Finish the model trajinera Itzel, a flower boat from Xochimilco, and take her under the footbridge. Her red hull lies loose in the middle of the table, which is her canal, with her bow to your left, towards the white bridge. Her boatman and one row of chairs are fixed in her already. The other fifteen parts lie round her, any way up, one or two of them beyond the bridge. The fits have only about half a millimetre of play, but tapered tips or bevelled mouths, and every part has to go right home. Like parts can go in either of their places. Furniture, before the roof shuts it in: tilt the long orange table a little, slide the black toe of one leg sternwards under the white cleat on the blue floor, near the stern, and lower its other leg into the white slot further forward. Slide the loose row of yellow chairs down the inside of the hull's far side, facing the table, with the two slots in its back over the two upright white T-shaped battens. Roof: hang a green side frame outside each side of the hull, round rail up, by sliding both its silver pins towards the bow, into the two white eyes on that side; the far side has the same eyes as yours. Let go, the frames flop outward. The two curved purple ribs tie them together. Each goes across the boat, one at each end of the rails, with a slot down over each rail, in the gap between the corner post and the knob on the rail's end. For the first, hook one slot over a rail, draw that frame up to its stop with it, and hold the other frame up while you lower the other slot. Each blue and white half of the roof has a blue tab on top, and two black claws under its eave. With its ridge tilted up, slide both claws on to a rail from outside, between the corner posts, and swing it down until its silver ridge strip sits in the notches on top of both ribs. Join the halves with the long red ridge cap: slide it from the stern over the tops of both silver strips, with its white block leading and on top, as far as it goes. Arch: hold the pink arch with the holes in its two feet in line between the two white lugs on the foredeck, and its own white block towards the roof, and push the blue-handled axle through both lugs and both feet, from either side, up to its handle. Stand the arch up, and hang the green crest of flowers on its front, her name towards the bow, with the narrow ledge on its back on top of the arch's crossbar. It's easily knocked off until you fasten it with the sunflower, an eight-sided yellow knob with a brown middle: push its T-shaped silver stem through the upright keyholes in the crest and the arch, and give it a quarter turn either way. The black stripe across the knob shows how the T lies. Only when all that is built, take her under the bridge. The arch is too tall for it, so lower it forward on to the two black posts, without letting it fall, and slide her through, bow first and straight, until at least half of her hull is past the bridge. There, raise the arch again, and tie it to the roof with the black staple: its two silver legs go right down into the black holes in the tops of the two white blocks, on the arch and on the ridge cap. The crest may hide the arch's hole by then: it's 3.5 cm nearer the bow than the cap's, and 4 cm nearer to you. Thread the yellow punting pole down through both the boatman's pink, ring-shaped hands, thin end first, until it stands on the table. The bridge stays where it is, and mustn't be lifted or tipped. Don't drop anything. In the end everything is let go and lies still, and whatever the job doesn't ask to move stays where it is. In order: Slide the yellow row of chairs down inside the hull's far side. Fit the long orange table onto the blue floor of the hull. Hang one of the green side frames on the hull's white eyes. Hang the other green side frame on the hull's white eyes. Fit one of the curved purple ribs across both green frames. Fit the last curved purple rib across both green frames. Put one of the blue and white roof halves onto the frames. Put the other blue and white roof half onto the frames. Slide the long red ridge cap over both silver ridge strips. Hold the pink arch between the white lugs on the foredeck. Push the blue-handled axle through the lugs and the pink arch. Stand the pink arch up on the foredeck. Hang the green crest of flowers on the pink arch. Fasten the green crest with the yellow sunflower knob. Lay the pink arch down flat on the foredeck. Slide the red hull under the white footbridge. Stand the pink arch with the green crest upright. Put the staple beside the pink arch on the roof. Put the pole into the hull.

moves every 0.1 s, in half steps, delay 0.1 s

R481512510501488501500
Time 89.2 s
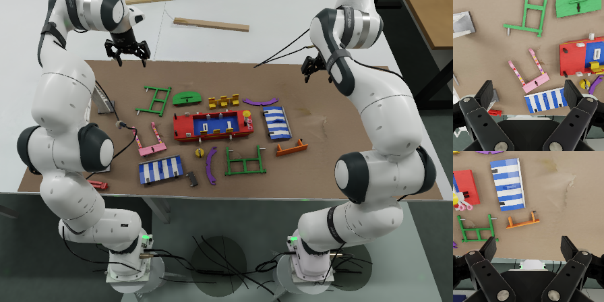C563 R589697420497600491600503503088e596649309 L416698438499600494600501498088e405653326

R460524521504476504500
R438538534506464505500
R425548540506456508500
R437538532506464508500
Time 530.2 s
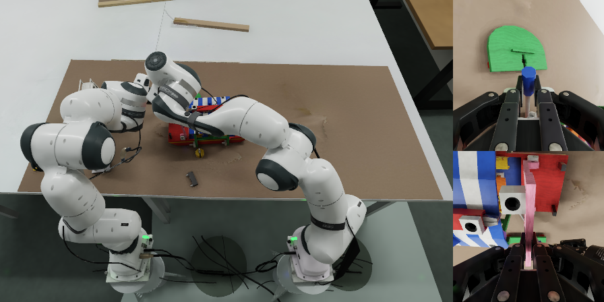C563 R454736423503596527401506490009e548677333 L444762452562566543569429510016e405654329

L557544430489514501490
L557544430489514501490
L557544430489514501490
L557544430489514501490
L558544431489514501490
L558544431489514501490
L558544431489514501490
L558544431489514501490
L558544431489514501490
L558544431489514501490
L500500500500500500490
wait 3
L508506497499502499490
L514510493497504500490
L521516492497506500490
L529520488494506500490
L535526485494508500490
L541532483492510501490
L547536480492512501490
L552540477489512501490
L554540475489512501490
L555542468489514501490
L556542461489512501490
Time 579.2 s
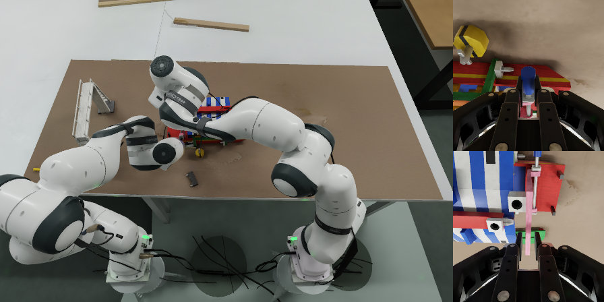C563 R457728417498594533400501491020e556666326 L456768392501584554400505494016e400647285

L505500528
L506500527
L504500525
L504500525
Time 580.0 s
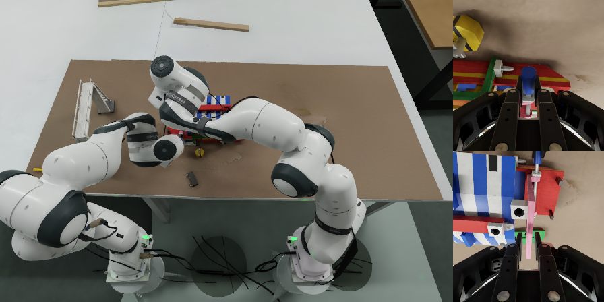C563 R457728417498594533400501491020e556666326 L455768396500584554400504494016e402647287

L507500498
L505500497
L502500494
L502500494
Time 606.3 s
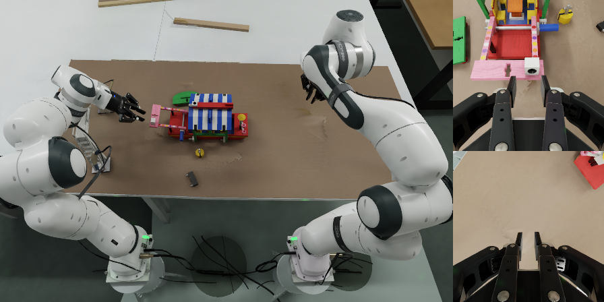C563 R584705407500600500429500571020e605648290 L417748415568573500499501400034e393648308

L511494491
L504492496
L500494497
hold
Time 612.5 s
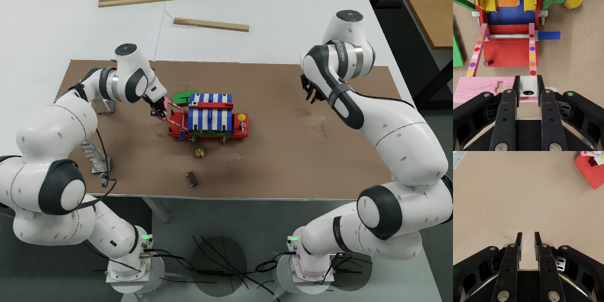C563 R584705407500600500429500571020e605648290 L441739413512599501498501400023e398647301

L555482504496498555490
L558486504498498557490
L560490505498498557490
L560494505498498557490
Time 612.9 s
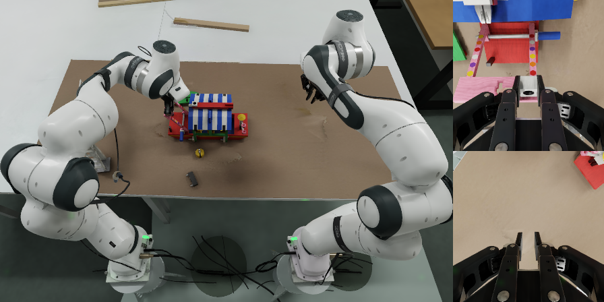C563 R584705407500600500429500571020e605648290 L449736413486599502498501400023e405648306

L557498505498498554490
L544500504497498543490
L537502503497498537490
L531504504496496531490
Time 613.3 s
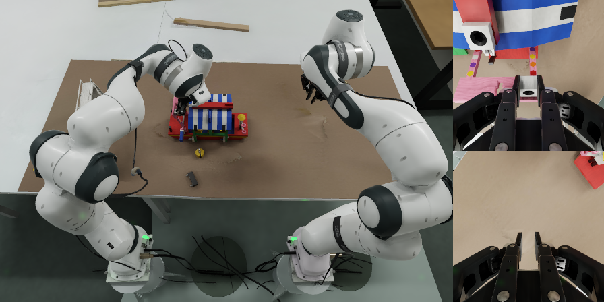C563 R584705407500600500429500571020e605648290 L456735413464593502497501400023e415650314

L521504503497496524490
L520504502499496523490
L520504502500496521490
L518504500500498521490
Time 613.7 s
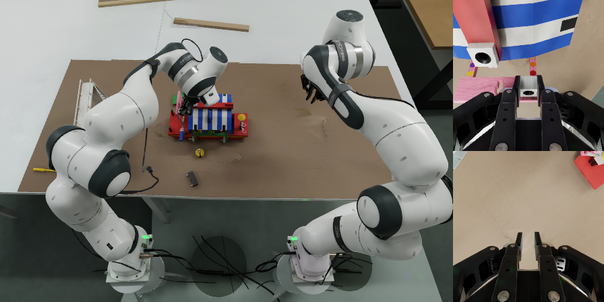C563 R584705407500600500429500571020e605648290 L459736413455589501498500400023e421652318

L520506502500498521490
L520506502499498523490
L520506502500498521490
L514504502500498518490
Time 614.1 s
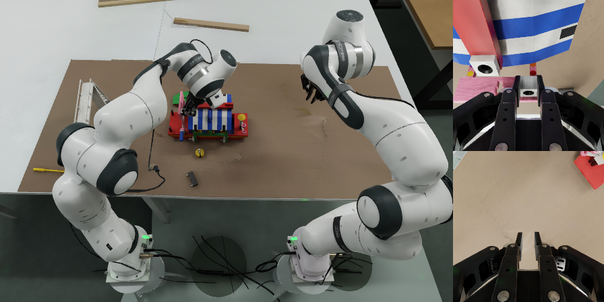C563 R584705407500600500429500571020e605648290 L462736413449586501498500400023e425654320

L510504501501498514490
L507502501499498510490
L504502501501498508490
L501502501499498507490
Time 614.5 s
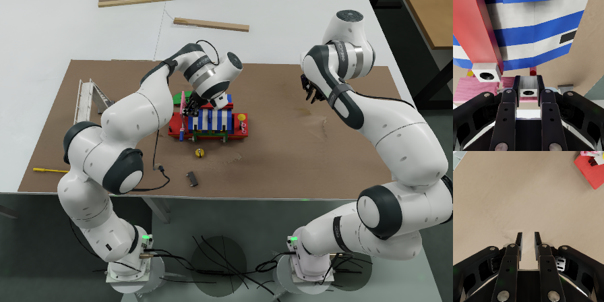C563 R584705407500600500429500571020e605648290 L463736413445584501498499400023e428655322

L501502501500498506490
L501502501500498506490
hold
hold
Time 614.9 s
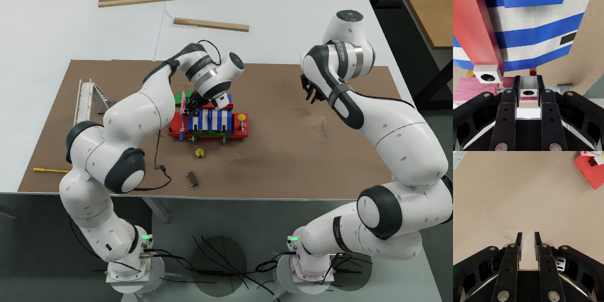C563 R584705407500600500429500571020e605648290 L464736413444583500498499400023e429656322

hold
L494502500
L494502500
L494502500
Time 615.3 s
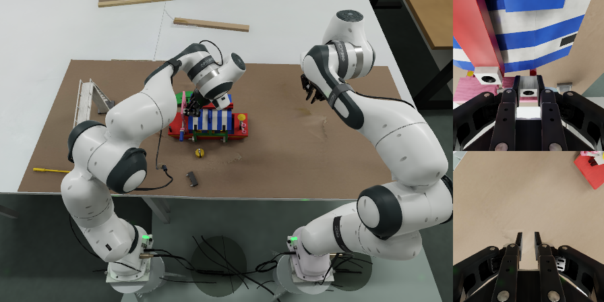C563 R584705407500600500429500571020e605648290 L464736413443582500499499400023e429656323

L494502500
L494502500500500500515
L496502499500500500515
L496502499500500500515
L497502500500500500510
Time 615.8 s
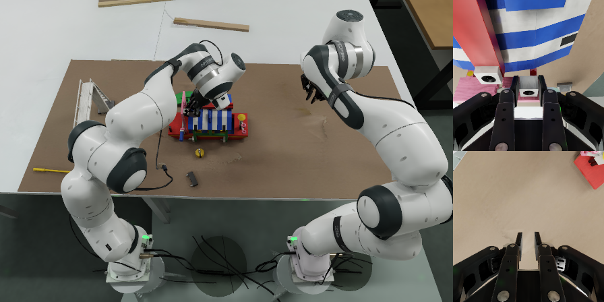C563 R584705407500600500429500571020e605648290 L463737414443582500499499400033e429657323

hold
L504496498
L505494497
L505494497
L505494497
L504494498
L504494498
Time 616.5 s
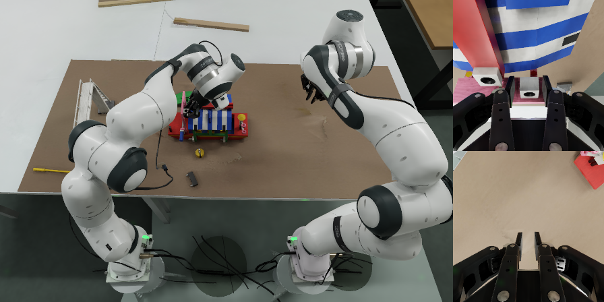C563 R584705407500600500429500571020e605648290 L463737414442582500499499400038e429657323

L511482499
L520470499
L528460498
L531452498
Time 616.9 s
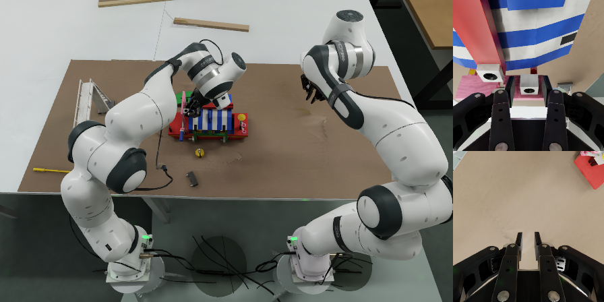C563 R584705407500600500429500571020e605648290 L465735414443582501498500400038e429656323

L532450512
L531450528
L515468556493496493500
L501488581491494486500
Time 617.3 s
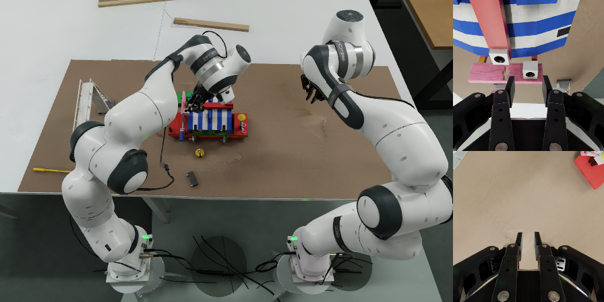C563 R584705407500600500429500571020e605648290 L468726415444583503499503400038e430657323

L487504596487492481500
L481512600483490471500
L484514603482490466500
L493514590485492465500
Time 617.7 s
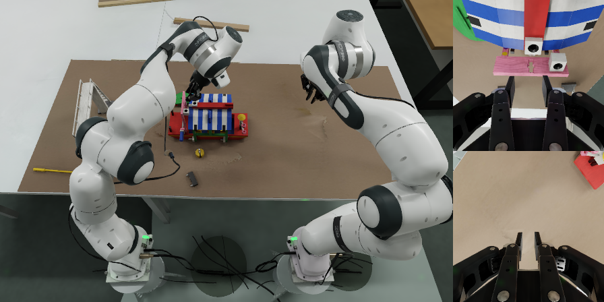C563 R584705407500600500429500571020e605648290 L465724426451587498504500400038e432661330

L497514594486492464500
L499514598488492460500
L502514585488494465500
L497520588488494465500
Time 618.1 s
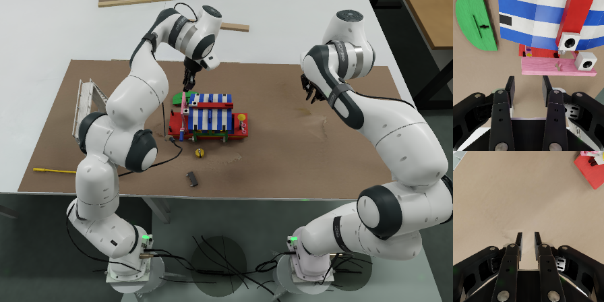C563 R584705407500600500429500571020e605648290 L462724438468594491510494401038e430666339

L496526590488492462500
L496526580488494465500
L494540580488494468494
L494554580488496468494
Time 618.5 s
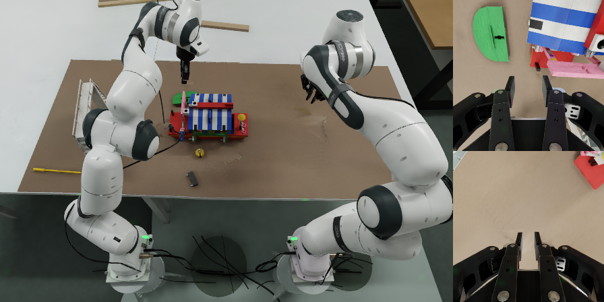C563 R584705407500600500429500571020e605648290 L459726449484598486514488402038e428674350

L498564581488496468495
L499580571491498474500
L500594564493500478500
L502602552495502482500e485588553
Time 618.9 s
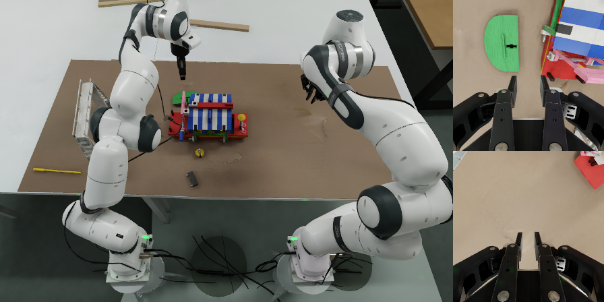C563 R584705407500600500429500571020e605648290 L456734459496598482517483403032e426686361

L507572538498502485500
L508572534499504489500
L507576528501504490500
L506588527501504490500e495516509
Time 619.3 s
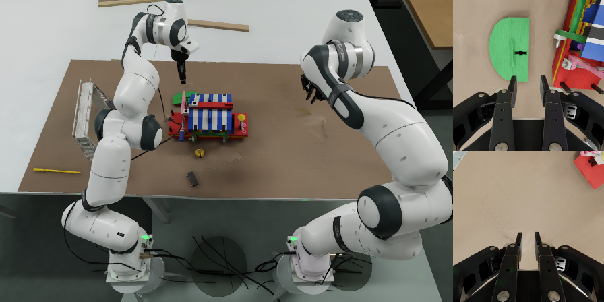C563 R584705407500600500429500571020e605648290 L455746464499598480517481403032e424694366

L504576520499504492500
L501578511497504492500
L501576508497502492500
L501574508497502492500
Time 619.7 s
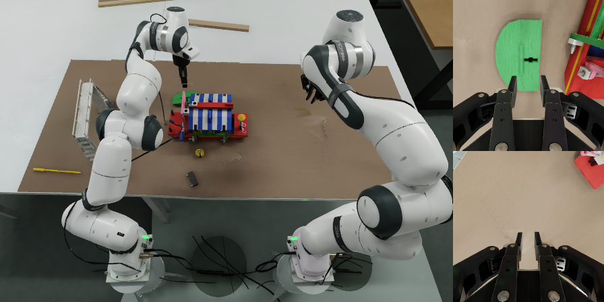C563 R584705407500600500429500571020e605648290 L456757467499598481516481403032e425696366

L502562507497502492500
L502554504498502490500
L501548501498502490500
L501544499498502490500
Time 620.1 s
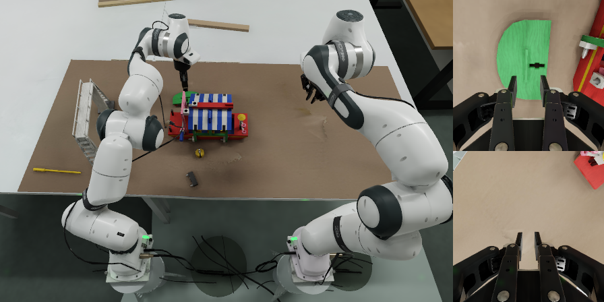C563 R584705407500600500429500571020e605648290 L455765468499598481516481403032e425697367

L501538496497502492500
L502530494497502492500
L502526494497502492500
L505524494499502492500
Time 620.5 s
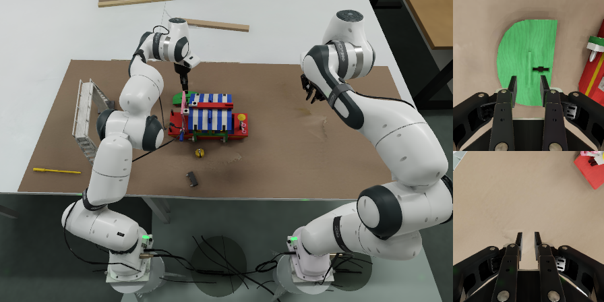C563 R584705407500600500429500571020e605648290 L455769468500598481517481403032e425697367

L505526494499502492500
L506526490497502492500
L505518488497504492500
L505512488497504492500
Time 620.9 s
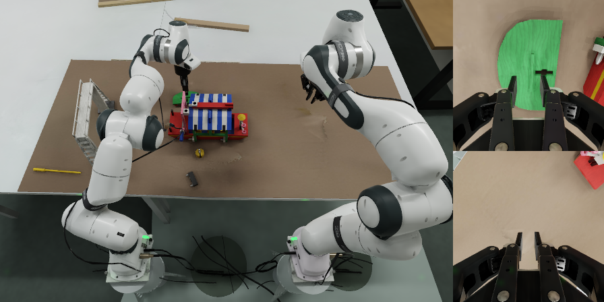C563 R584705407500600500429500571020e605648290 L455772469500598481517481403032e425697367

L505506491498502493500
L505504491498502493500
L505504491498502493500
L505504491498502493500
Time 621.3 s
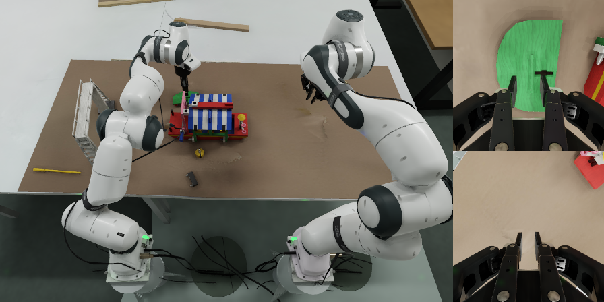C563 R584705407500600500429500571020e605648290 L455773468500598481516481403032e425696366

L504504493498502493500
L502502494
hold
hold
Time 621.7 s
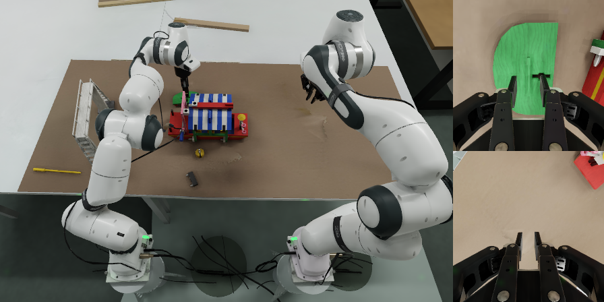C563 R584705407500600500429500571020e605648290 L456773467502598480515480403032e425695366

hold
hold
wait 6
L499510501
L500516500
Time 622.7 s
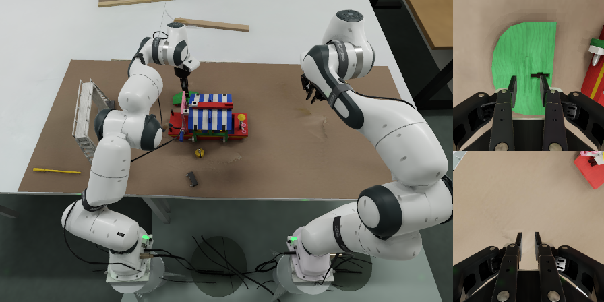C563 R584705407500600500429500571020e605648290 L456773467503598480514480403032e424694366

L499522499
L500524497
L500522497
L501520496
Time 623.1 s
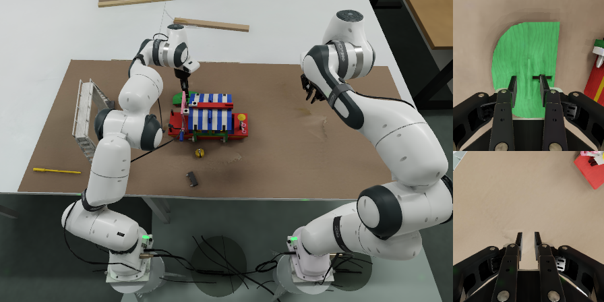C563 R584705407500600500429500571020e605648290 L456776467503598480515480403032e424694366

L501520496
L500514497
L500508497
L500504497
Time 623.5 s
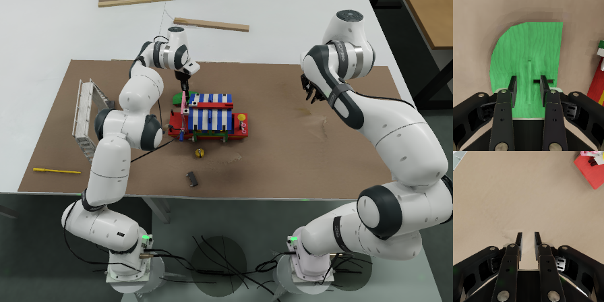C563 R584705407500600500429500571020e605648290 L456778467503598480515480403032e424694366

hold
hold
L499500499500500500468
L499500499500500500468
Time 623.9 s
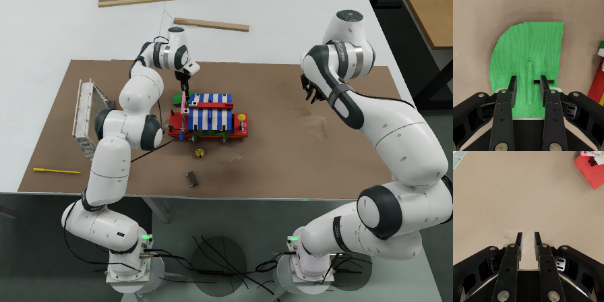C563 R584705407500600500429500571020e605648290 L456778467503598480515480403032e424694366

L499500499500500500468
L500500497499500501482
hold
hold
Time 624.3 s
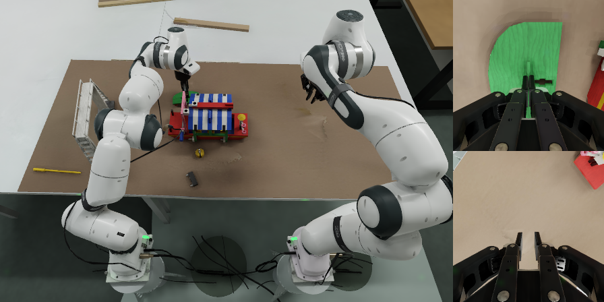C563 R584705407500600500429500571020e605648290 L456778467503598480515480403004e424694366

hold
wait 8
L497490500
L499478501
L499452504501500501497
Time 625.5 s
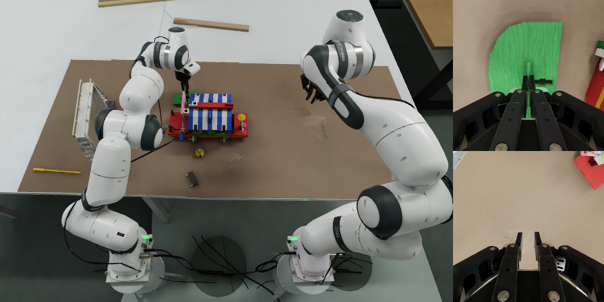C563 R584705407500600500430500571020e605648290 L456778466503598479514479403004e425694365

L500430506506500502497
L501408501510504506497
L501396496516506512497
L501390490519508517497
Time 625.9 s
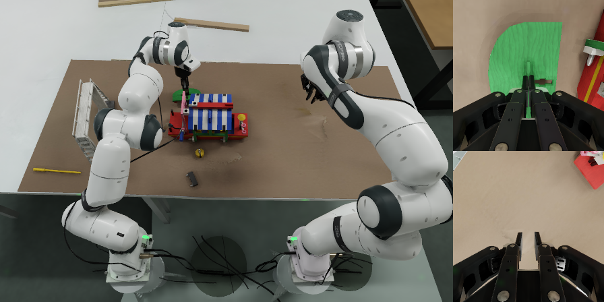C563 R584705407500600500430500571020e605648290 L457770466502598481513481403004e425691364

L499390483522510520497
L497394476524510521497
L496398475525510520497
L493426481521508516497
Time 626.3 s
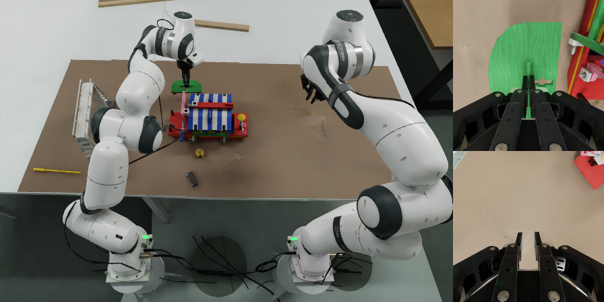C563 R584705407500600500430500571020e605648290 L459754465493599491508491401004e427683358

L493430481522508514497
L493428483524510516497
L496416483528514517497
L498432485523510513497
